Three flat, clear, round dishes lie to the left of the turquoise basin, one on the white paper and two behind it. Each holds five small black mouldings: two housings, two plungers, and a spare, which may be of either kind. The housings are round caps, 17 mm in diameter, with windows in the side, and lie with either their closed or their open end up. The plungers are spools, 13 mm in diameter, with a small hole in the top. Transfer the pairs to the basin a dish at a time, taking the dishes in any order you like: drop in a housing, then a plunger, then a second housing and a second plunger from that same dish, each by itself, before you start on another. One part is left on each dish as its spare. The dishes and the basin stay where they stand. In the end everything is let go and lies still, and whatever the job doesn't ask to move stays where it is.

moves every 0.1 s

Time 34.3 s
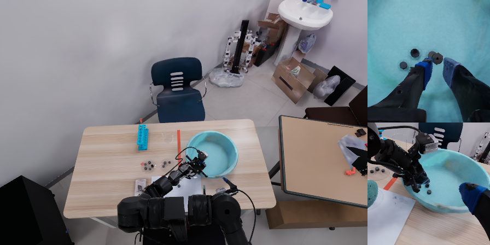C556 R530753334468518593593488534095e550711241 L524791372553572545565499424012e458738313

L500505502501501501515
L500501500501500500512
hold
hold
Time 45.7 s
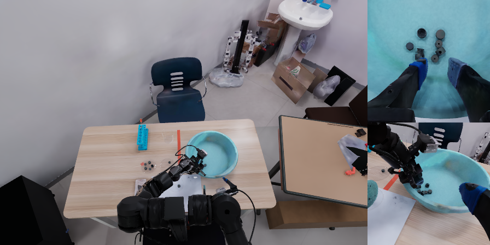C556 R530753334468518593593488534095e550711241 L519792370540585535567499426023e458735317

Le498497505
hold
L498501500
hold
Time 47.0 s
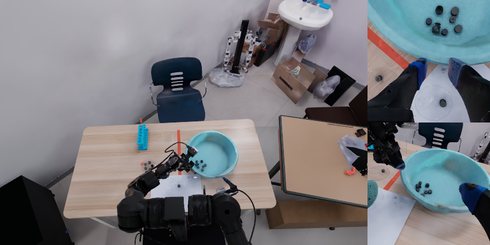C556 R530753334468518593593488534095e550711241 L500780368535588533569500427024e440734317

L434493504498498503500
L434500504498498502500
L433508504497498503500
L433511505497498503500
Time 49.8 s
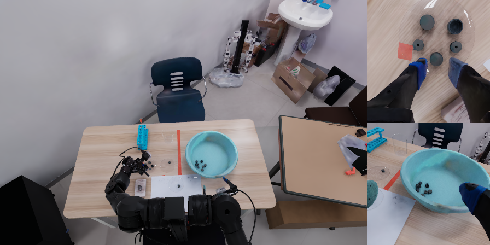C556 R530753334468518593593488534095e550711241 L435806371523594525573500432024e421728312

L499505500
L499503500
L499501500500500500485e498495504
L500500500500500500485e497495504
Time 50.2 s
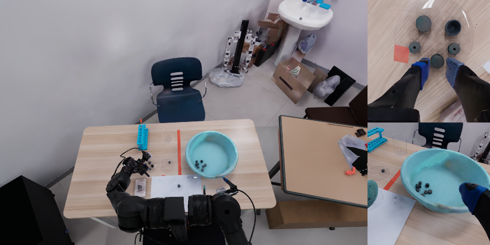C556 R530753334468518593593488534095e550711241 L436807371524594524572499431016e422728313

L499499500500500500491
L498499500500500500494
L499500500500500500494
L499500500500500500494
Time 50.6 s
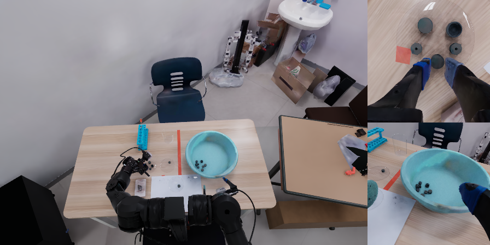C556 R530753334468518593593488534095e550711241 L436807371524594525572500431015e422727314

hold
hold
hold
hold
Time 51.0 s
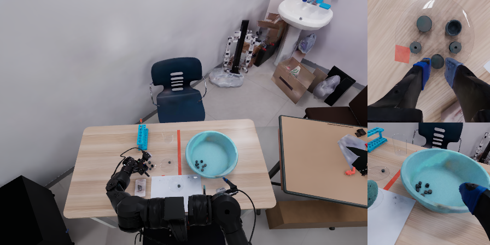C556 R530753334468518593593488534095e550711241 L436807371524594525572500431015e421727313

L506492501
L512484500
L530475500502501498490
L544470501503501496490
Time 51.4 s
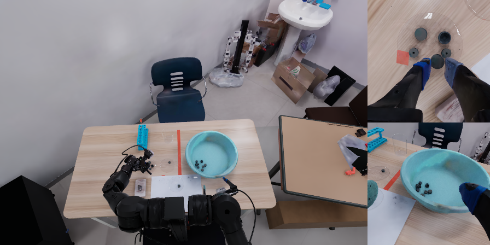C556 R530753334468518593593488534095e550711241 L441800372523594526573501432015e419726312

L557469499503502495490
L561470499503502496490
L563472499503502496490
L566473499503503495490
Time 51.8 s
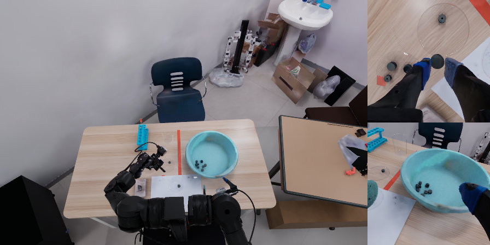C556 R530753334468518593593488534095e550711241 L463789372527592529572501431015e422727313

L565475500503502495490
L565477501504502496490
L566482500504502496490
L566486499504502497490e542510510
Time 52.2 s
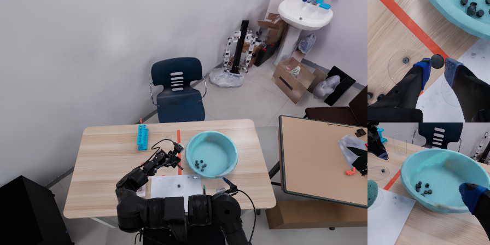C556 R530753334468518593593488534095e550711241 L489781373533588533571500430015e434730318

L565494500503502497490e548508508
L564501500502500496490
L549517500502500498490
L538529499502501499490
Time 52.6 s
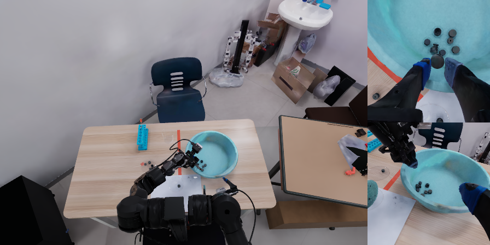C556 R530753334468518593593488534095e550711241 L513782374539585537570499429015e451732321

L518531499
L504527499500499501490
L500516499500500500514
L499508497500500501509
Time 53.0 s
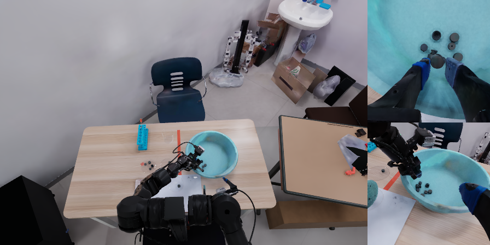C556 R530753334468518593593488534095e550711241 L515791375537585538571500429020e457732320

L501501498500501500506
L502501498
L501501499
hold
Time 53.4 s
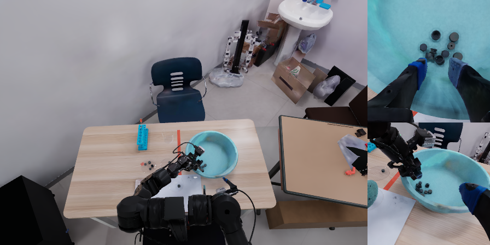C556 R530753334468518593593488534095e550711241 L515791375538585538571500429024e457732320

hold
hold
hold
L497489499499498501500
L493478499499497501500
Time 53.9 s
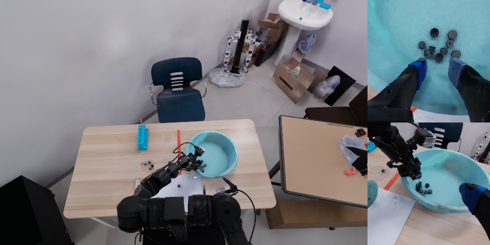C556 R530753334468518593593488534095e550711241 L515789374536586536571500429024e455732320

L476469501499495500500
L456469502497492502500
L438479502497491502500
L434488500497491501500
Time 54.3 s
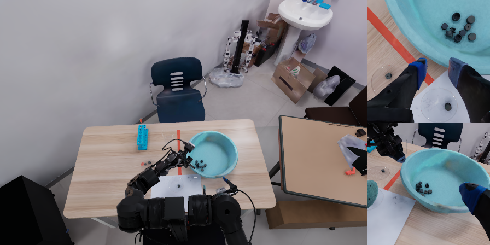C556 R530753334468518593593488534095e550711241 L500780374532587537576500435024e443733319

L427501499496490503500
L428508497495490503500
L429513498495491503500
L428517498496491503500
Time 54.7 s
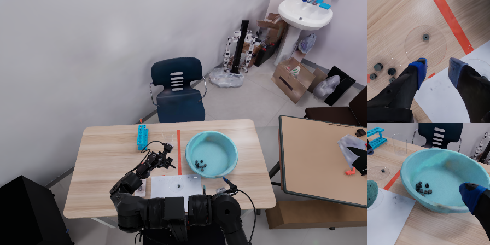C556 R530753334468518593593488534095e550711241 L468783372522591535585500447024e425731311

L430523498496490503500
L430528498495489503500
L445532498495490503500
L459532498496492502500e502505494
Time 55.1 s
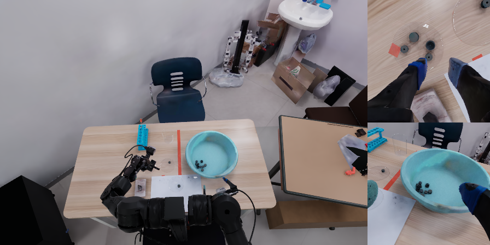C556 R530753334468518593593488534095e550711241 L444793371515593533591501458024e418729306

L481527498498496501500e508508497
L493522498499497500500
L499512499
L498505499
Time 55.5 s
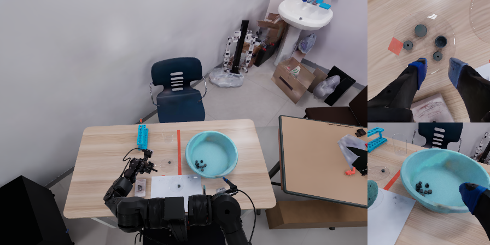C556 R530753334468518593593488534095e550711241 L441800371514594532592500460024e420731306

L498501500
hold
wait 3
L501503500
L502505499
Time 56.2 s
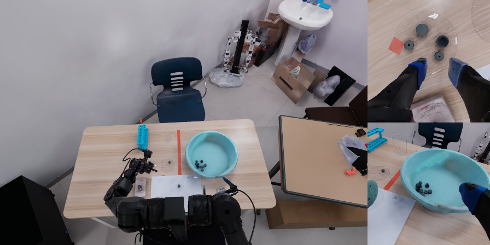C556 R530753334468518593593488534095e550711241 L441801371514594532592500461024e421731306

L503507498
L502509497
L502511497
L501511498
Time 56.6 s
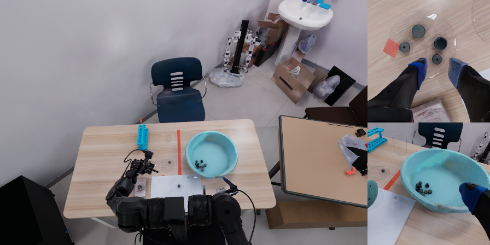C556 R530753334468518593593488534095e550711241 L442804371514594533592500461024e422732306

L500510498
L499508499
L499505499
L500503499
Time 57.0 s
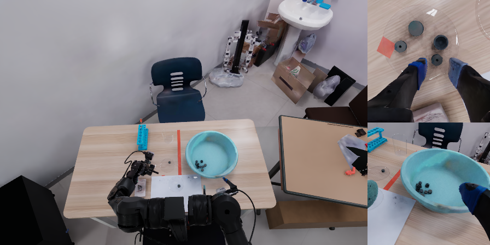C556 R530753334468518593593488534095e550711241 L442806370514594532592500461024e423733307

L500501500500500500483
L500500500500501500483
L500500500500501501492
hold
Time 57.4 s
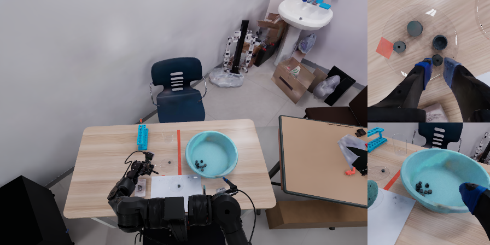C556 R530753334468518593593488534095e550711241 L442807370514594532592500460012e424733307

hold
hold
L507490500500501499490
L513481500501501499490
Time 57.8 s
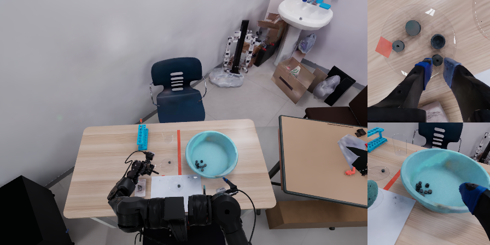C556 R530753334468518593593488534095e550711241 L443805370514594532591501459012e423733307

L532471503504504496490
L544466504506506495490
L557464504508508493490
L562464505508509493490
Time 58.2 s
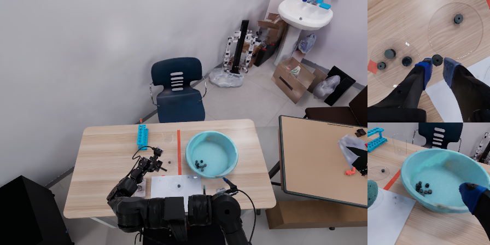C556 R530753334468518593593488534095e550711241 L460793372521590538588499452012e424733307

L568468504508509493490
L568471505509509493490
L569475506509509493490
L569479506508509494490e538507511
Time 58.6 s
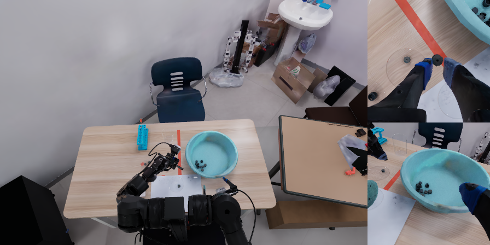C556 R530753334468518593593488534095e550711241 L484784374532584543582498443012e432735310

L571488507508509494490e545506511
L569498508507508493490
L555515508506507495490
L544527507505506497490
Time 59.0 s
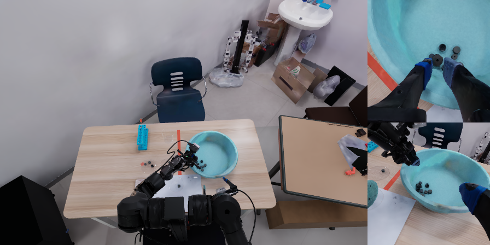C556 R530753334468518593593488534095e550711241 L514783379547574549573498432012e451736315

L523530504503504499490
L508526503502502500490
L501514503501500500515
L497507502500499501515
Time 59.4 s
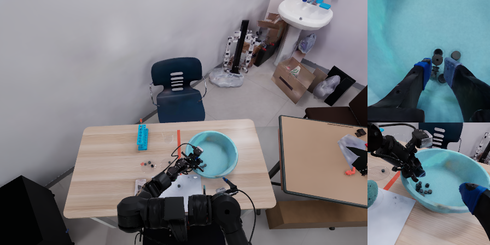C556 R530753334468518593593488534095e550711241 L518792379548573549571500430013e458735316

L500500502500500500512
L501499501e498497505
L501498501
hold
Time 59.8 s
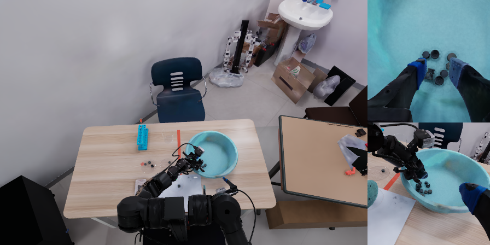C556 R530753334468518593593488534095e550711241 L519791379550572548570500429025e458734317

L498500502
hold
hold
L494489500499497500500
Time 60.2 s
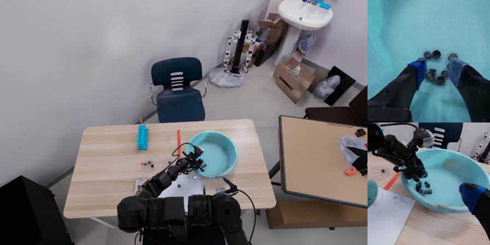C556 R530753334468518593593488534095e550711241 L518791379548573549571500430025e457735317

L490479498497494501500
L474472496495491501500
L461470495493488501500
L442481496492485503500
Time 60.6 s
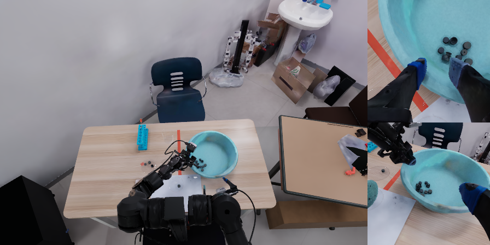C556 R530753334468518593593488534095e550711241 L507782379539577550579499439025e447736316

L437488496492484503500
L432499496491483504500
L432506497490483503500
L433513497490483503500
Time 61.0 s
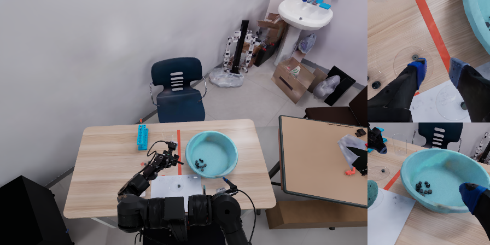C556 R530753334468518593593488534095e550711241 L477781378522586547593497463025e432735311

L432518497490483504500
L434524497490483504500
L434529497490483504500
L449534496491485504500
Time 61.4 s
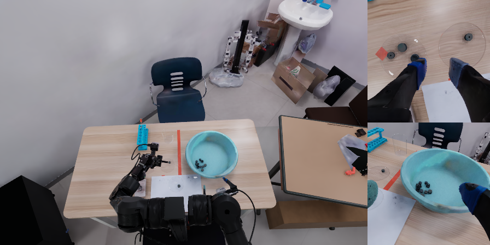C556 R530753334468518593593488534095e550711241 L451790376507592539599499485025e425733308

L464535497492487503500
L485529497495493501500
L497522498498498500500
L502512499
